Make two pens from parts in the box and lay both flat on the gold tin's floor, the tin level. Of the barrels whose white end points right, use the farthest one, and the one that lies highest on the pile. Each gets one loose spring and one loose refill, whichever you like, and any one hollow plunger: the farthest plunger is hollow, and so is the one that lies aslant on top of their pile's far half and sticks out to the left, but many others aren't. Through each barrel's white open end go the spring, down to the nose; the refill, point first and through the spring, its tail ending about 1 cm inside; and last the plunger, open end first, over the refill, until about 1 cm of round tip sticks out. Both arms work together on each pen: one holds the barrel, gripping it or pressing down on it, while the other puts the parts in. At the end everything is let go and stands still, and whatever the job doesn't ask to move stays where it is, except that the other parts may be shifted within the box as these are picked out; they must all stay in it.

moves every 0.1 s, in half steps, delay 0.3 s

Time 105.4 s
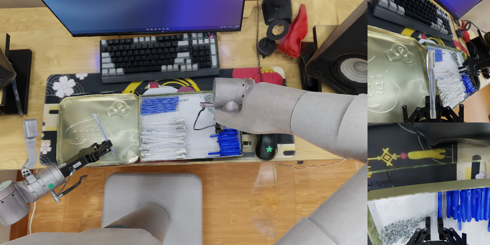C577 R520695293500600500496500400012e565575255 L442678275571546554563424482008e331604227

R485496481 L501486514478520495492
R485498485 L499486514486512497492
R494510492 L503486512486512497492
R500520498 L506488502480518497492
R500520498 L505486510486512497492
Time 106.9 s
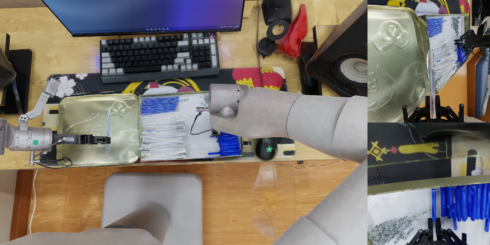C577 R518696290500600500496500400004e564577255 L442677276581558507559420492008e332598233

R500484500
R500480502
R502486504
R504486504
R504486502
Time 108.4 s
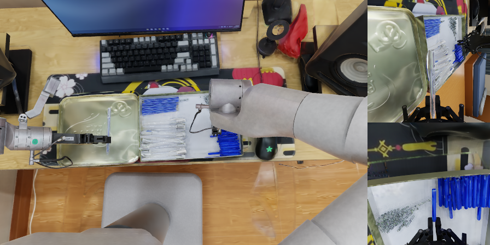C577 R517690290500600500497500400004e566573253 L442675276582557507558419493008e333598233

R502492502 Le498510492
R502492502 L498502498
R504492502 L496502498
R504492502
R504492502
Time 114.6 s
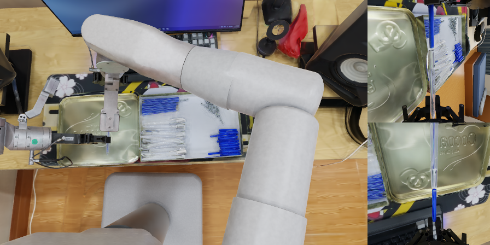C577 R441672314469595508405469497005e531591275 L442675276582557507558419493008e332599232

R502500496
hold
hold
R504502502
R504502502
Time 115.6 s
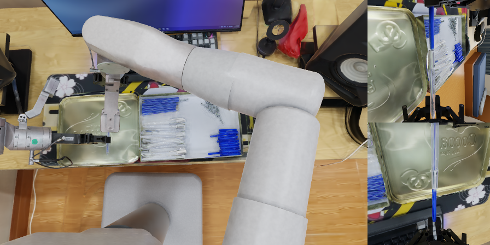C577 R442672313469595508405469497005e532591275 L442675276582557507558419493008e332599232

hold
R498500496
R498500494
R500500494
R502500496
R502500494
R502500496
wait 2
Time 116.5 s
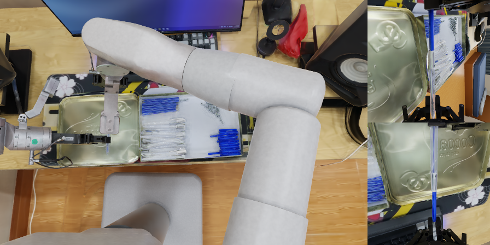C577 R441672312469595508405469497005e532591275 L442675276582557507558419493008e332599232

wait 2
R500500496500500504500
R500500494501500510500
R500500494501498514500
R500502496499498512500
R500502494499498518500
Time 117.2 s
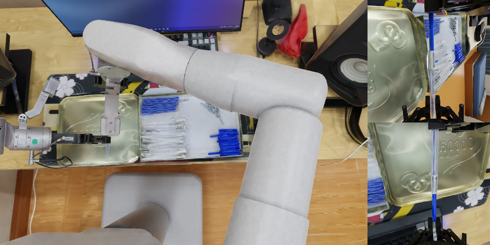C577 R441672311466594508406466496005e534592274 L442675276582557507558419493008e332599232

R500500494500498528500
R504500494499500522500
R504502494497500524500
R500500494500498532500
R504502496499500512500
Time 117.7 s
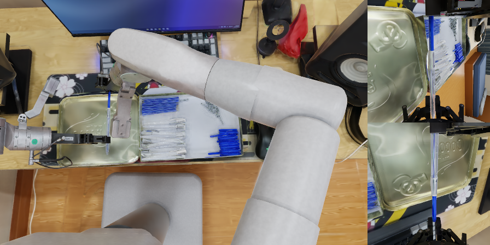C577 R441672310450586508413450495005e542595271 L442675276582557507558419493008e332599232

R504504494497502486500
R498500496501500476500
R496498496501500476500
R496498496501500476500
R494496498503500476500
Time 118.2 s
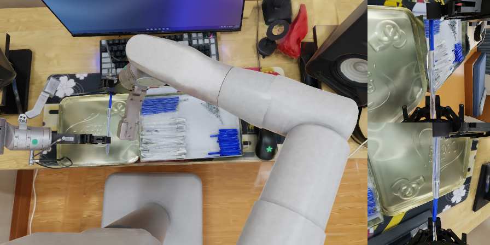C577 R442673309448585507415448495005e544596269 L442675276582557507558419493008e332599232

R494496498503500476500
R494496498501502476500
R494496500501500486500
R494496502
R494496502
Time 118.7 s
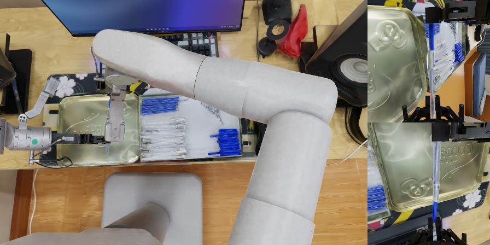C577 R442673308466594508406466497005e537593273 L442675276582557507558419493008e332599232

R494498502
R496498502
R496496500
R496496500
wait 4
R500500498500502494500
R500500496499502486500
R500500494499502482500
R498500494499500488500
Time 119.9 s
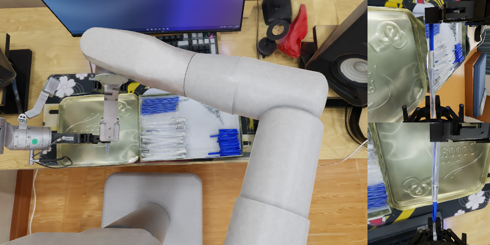C577 R442673308471595509404471497005e532591275 L442675277582557507558419493008e332599232

R498502494501500488500
R500502494501502482500e458470510
R500502492499500480500e450462511
R502498498502498496500
R500498498501498512500
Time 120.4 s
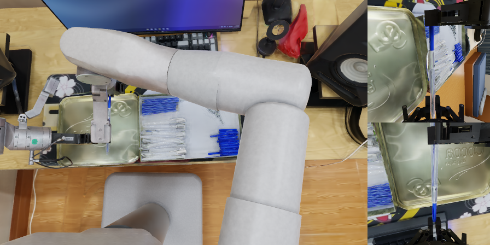C577 R442673307484598508401484499005e527589276 L442676276582557507558419493008e332599232

R504502496499500518500
R504502494499500522500
R504502492500498528500e557508485
R506504492497498518500
R510506493
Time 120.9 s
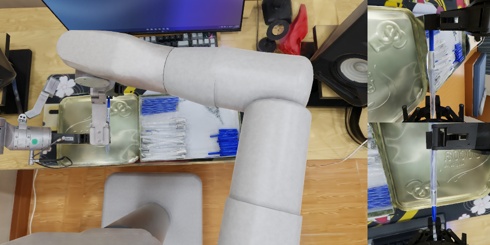C577 R441673306479597509402479497004e527585276 L442675276582557507558419493008e332599232

R506506496
R506506498
R506506498
R506504500
R506504500
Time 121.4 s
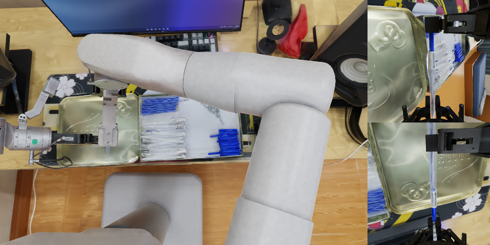C577 R441673305468594508405468496004e533586275 L442675276582557507558419493008e332599232

R504504500
R504504500
R504502500
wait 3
R500500496501500510500
R500500494501498520500
R500500492499500518500
R500500492499500516500
R498500492501498518500
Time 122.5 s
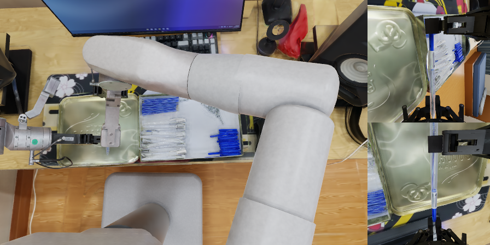C577 R441673305464593508407465496005e536587274 L442675276582557507558419493008e332599232

R498498492501498520500
R500498494499500512500
R500498496499500510500
R496498494501498512500
R498498494501498514500
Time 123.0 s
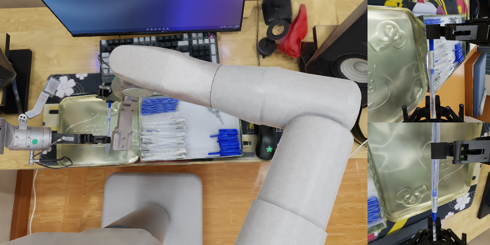C577 R442673303451587508413451495005e544590271 L442675276582557507558419493008e332599232

R498498492500500500500
R498498494499502488500
R494496494501500486500
R492494496501500482500
R492494496501500476500
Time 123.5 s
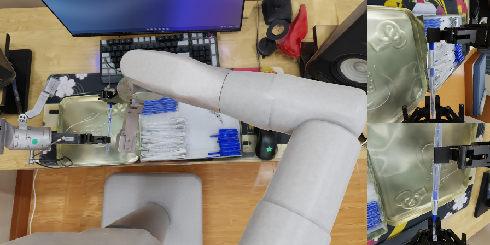C577 R442674302448585507415448496005e546591269 L442675276582557507558419493008e332599232

R490492499503500476500
R490492499503500478500
R490492501503500488500
R488492503
R490494503
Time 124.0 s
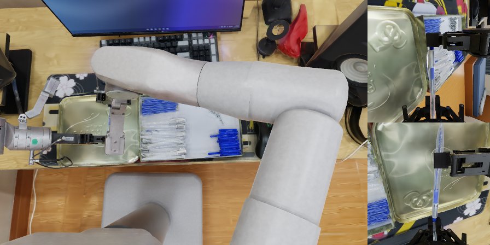C577 R443674301468594507405468497005e538588273 L442675276582557507558419493008e332599232

R490494503
R490492503
R490492503
R492494502
R492494500
R494496500
R496496500
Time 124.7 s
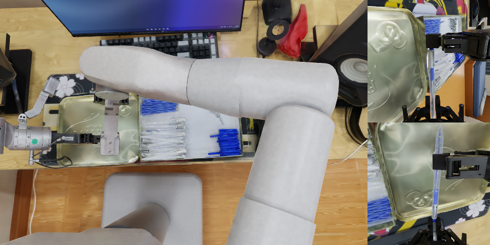C577 R442674301470595508405470497005e535587274 L442675277582557507558419493008e332599232

hold
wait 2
R500498500500500500514
R500500500500500500505
hold
R504504498
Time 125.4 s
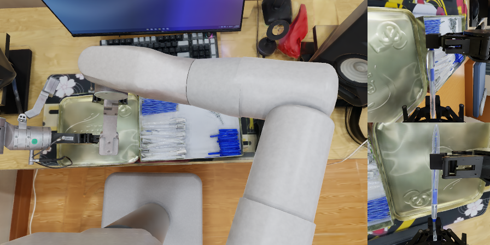C577 R442673301469595509405469497006e535587274 L442675277582557507558419493008e332599232

R504504498
R502504500
hold
R504492502
R508482504
R510472505
R512468505
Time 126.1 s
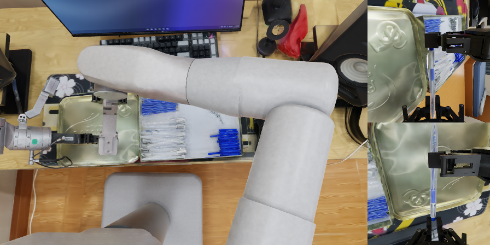C577 R441673301469595509405469496009e535586274 L442675276582557507558419493008e332599232

R510474503
R506486504
R504496502
R502498502
R502498502
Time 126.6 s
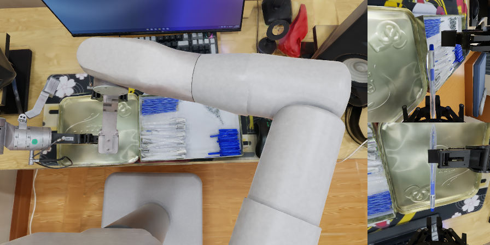C577 R443668301469595509405469497009e537584274 L442675276582557507558419493008e332599232

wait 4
R510502507502498500500e506498498
R539512524508492496500e520492493
R580526542516486491500e537484484
R621538548517480487500e555476475
R656544542515474481500e566472464
R684548524509472475500e572472456
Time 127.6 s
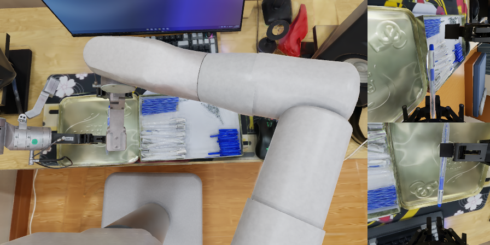C577 R450670305471595512405472489009e542582271 L442675276582557507558419493008e332599232

R698550499500474472500e573474450
R703548473493476472500e569476446
R692542452487480475500e563480445
R669532441483486477500e553484449
R629522443483492483500e540490460
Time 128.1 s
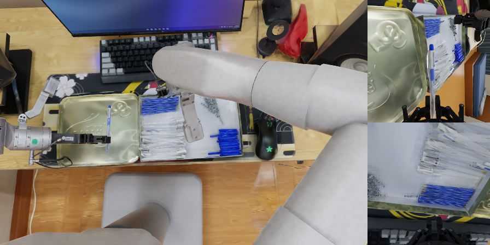C577 R494682308487599511408493462009e556576262 L442675276582557507558419493008e332599232

R578512462489496491500e525494475
R531504484e509498489
R506500496
hold
hold
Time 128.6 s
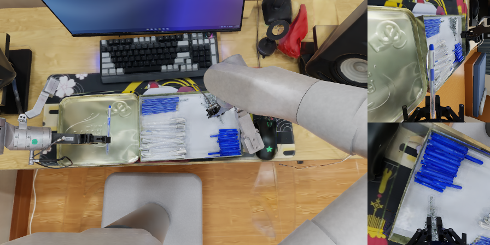C577 R522687297500600500411500455009e566573253 L442675276582557507558419493008e332599232

hold
L490506505499508510492
L480514509497518520492
L487504515501512514492
L487504517503512516492
L481512511501518522492
L489506513503512516492
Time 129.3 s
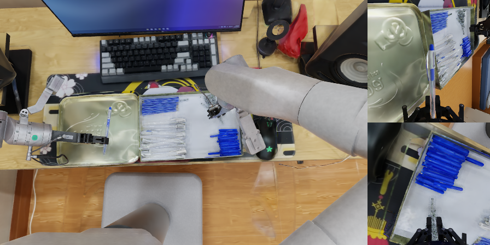C577 R522687297500600500411500455009e566573253 L440677277577564500563423490008e333598235

L487506515503512516492
L481512511503518522492
L487506513503514514492
L487506513505514514492
L477514513505518522492
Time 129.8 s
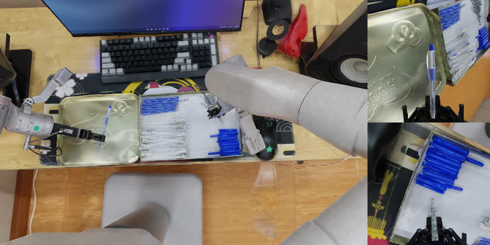C577 R522687297500600500411500455009e566573253 L435681279563577491574437478008e337597241

L487508511505514516492
L487508511505514516492
L477514511507518522492
L487508511505514516492
L487508511505514516492
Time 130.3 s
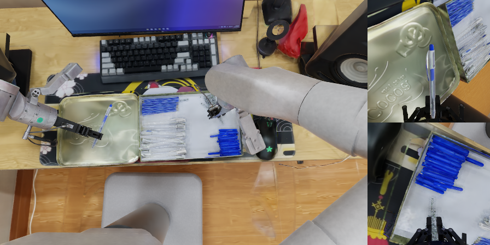C577 R522687297500600500411500455009e566573253 L431683281551585486579448467008e340595247

L479514511509518520492
L485508511507514514492
L484508509507514514492e519478523
L477512513511518521492e526472529
L485508511509514516492
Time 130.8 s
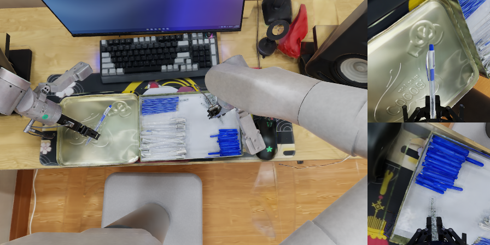C577 R522687297500600500411500455009e566573253 L427685283536592485580461454008e344593252

L486508509509516514492
L478512509511520519492
L486508507507514514492e521476519
L486508507509516514492e523470519
L475512515515520519492
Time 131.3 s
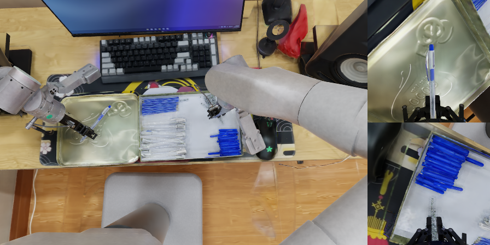C577 R522687297500600500411500455009e566573253 L422689286519598490577479439008e349589257

L486508507511514513492
L486508505509514512492
L481512511515520515492e523474517
L486508507511516511492e523470515
L494512500502506506492
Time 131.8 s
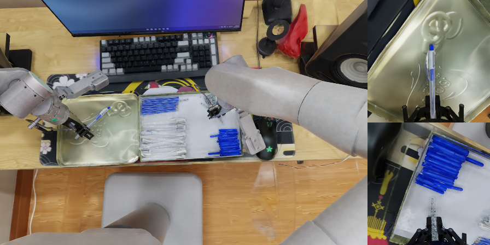C577 R522687297500600500411500455009e566573253 L418691288506600497569493428008e354586261

L496520502
L498522500
L498518498
L498510500
L498504500
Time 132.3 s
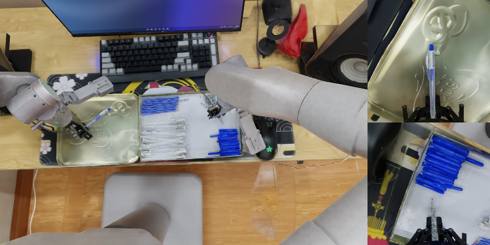C577 R522687297500600500411500455009e566573253 L417695289501600501565500424008e357584264

L498502500500500500514
hold
hold
L498502500500500500494
L498502500500500500491
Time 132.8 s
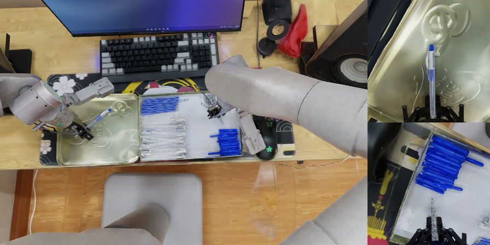C577 R522687297500600500411500455009e566573253 L417696289501600501565500424014e357584264

L498500502500500500493e504492502
Le504492502
hold
hold
hold
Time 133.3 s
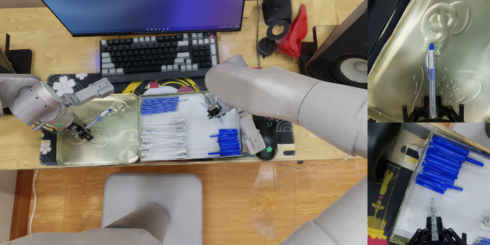C577 R522687297500600500411500455009e566573253 L416696289501600501565500424013e357584264

L500488500
L500476500
L500474498
L502474500
L500472498
L500468500
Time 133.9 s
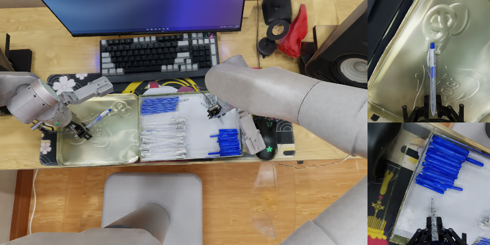C577 R522687297500600500411500455009e566573253 L416693289501600501565500424013e357582264

L500468500e500468496
L502468500e502466496
L500480500
L500492500
hold
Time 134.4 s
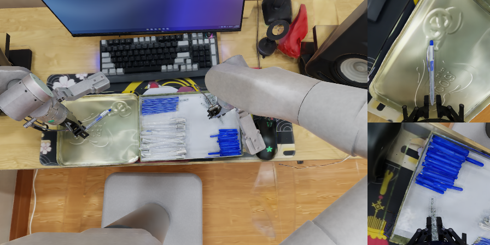C577 R522687297500600500411500455009e566573253 L417686289501600501565500424013e356577262

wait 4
L514498499500504500500e510498505
L550494501504512498500e535492522
L602486501506524496500e570486540
L648482492508536494500e605484550
L677482472508542492500e629484551
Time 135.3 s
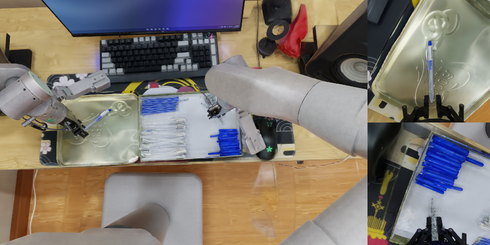C577 R522687297500600500411500455009e566573253 L420685289501600501562500422013e362574265

L685484444505546490500e642484540
L680488422503546490500e644488526
L655492410502540492500e631492513
L620496415502532492500e606496502
L573498444502520494500e566498498
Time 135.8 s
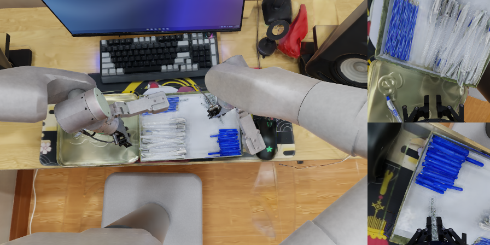C577 R522687297500600500411500455009e566573253 L461681279510599504531501405013e387571274

L531498478500508498500e528500499
L510498497
L504498504
L502500502
hold
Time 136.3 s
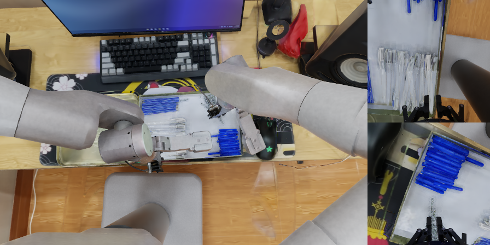C577 R522687297500600500411500455009e566573253 L477680266513599502516500401013e405571275

L504506502500500502500
L506512502498500506500
L506516500498500508500
L504516502498500508500e508538508
L504514502500500506500e500544508
L508512498498498504500
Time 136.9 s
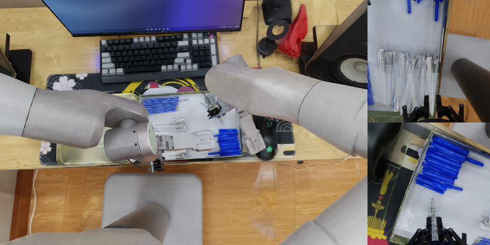C577 R522687297500600500411500455009e566573253 L478682267510599502516500401013e407572275

L506510500
L504510502498500504500
L502510502
L502510502500500504500e504522502
L502508500e504524502
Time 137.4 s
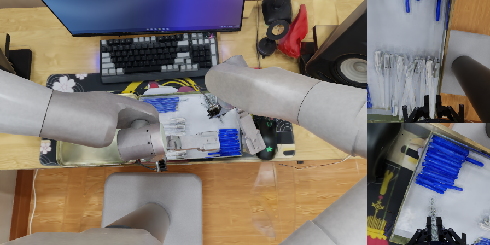C577 R522687297500600500411500455009e566573253 L479684267506600501516500401013e409578275

L506508498498498502500
L504508500498498504500
L502506500
L500506500
L498508500
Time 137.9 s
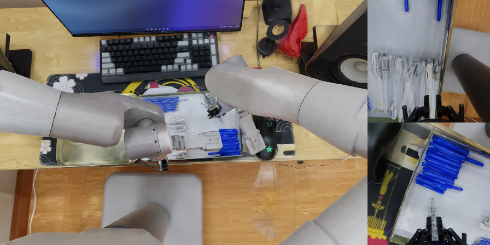C577 R522687297500600500411500455009e566573253 L480686267503600501517500401013e411581276

L498510500e494518502
L500510502e494520502
L500508500
L500506502
L500506502
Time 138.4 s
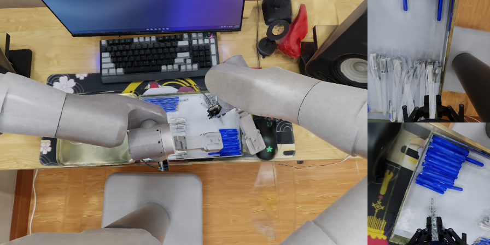C577 R522687297500600500411500455009e566573253 L480688267501600500517500401012e412583276

L500506502
L500506502
L500506502
L500506502
L500506502
L500506502
L500506502
L500506502
L500506502
L500506502
L500506502
L500506502
L500506502
L500506502
L500504502
L498502504
L500502504500500500488
L500502504500500500488
L498502500500500500493
L498502500500500500493
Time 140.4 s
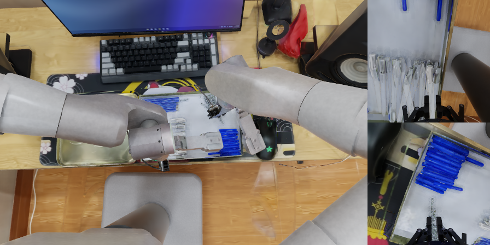C577 R522687297500600500411500455009e566573253 L480688267502600500517500401010e411584276

L498502500500500500493
L498492500
L500480500
L500470502
L500468502
L500468502
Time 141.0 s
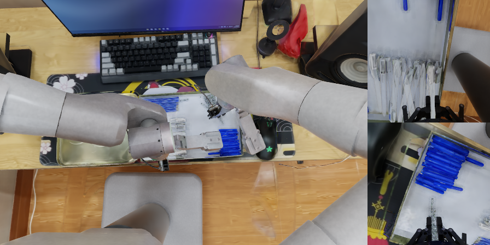C577 R522687297500600500411500455009e566573253 L479687267501600500517500401007e411583276

L502466502
L502476502
L500490502
hold
hold
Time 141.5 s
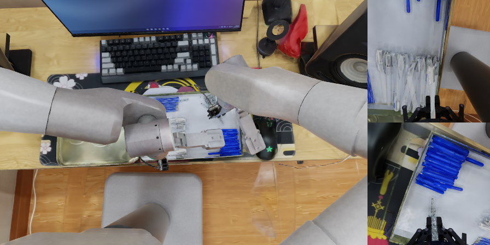C577 R522687297500600500411500455009e566573253 L480680267502600500517500401007e410578276

hold
L488498503498494498493
R502502500 L478498507496488494493
L470498510496486494493
R502504500e510520493 L468500508494486494493
R502504500e510522493 L474500507494490494493
R502506496 L474500507496488494493
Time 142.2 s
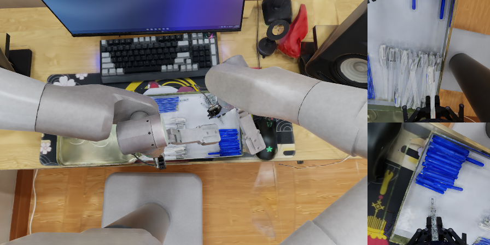C577 R522687297500600500411500455009e566574253 L477680268504600498522498402007e406578276

R504506496500502498500 L472500505496486492493e458490498
R504504498 L468500506494486492493e454488496
R500506496 L469498512494486492493
R500504496 L480498507496490496493
R500504498 L480500505498488494493
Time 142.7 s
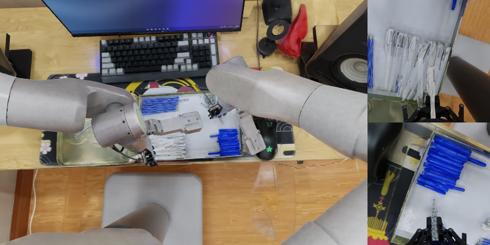C577 R523688297500600501410501456009e567576252 L470679270511599494533490406007e394577276

R502504498 L476500505496486492493
R502506498e506512496 L468500508493484490493
R502506498e506512496 L474500507496486492493
R502506498 L472500505496484492493e455498488
R504504498500502500500 L472500505495484488493
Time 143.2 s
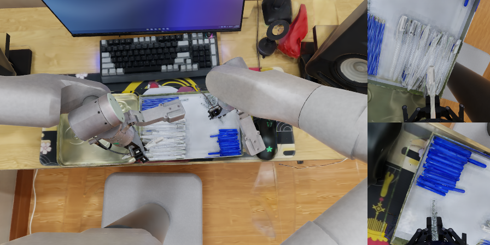C577 R523688297500600500410501456009e567576252 L465679272517598492542485410007e384577275

R504504500 L468498508493482488493
L478500505496486492493
R502504498 L480500503498486492493
R502504500 L476500503495484488493
R502506498 L472500505495482488493
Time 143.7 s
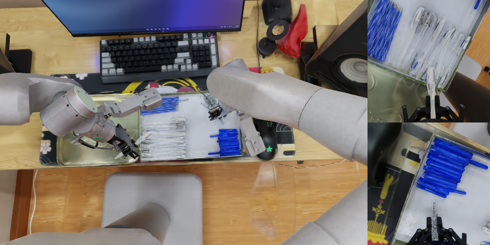C577 R523689297500600500410501456009e568578251 L458678273527596491552478417007e371578271

R502506498498502500500 L472500507495480486493
R504506498 L472500505497478484493
R502506498 L476502505497482488493
R502506498 L476500501497480486493
R504506498 L476498505497476482493
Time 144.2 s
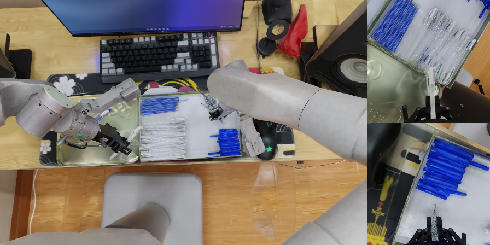C577 R523690297500600500410500457008e568578251 L452678276540591494562468428007e359581264

R502506498 L480500501497484490493
R502506498500502500500 L482500503499484490493
R504506498 L482498505501478484493
R506508498 L476500503501474480493
R506508498 L478500501501474480493
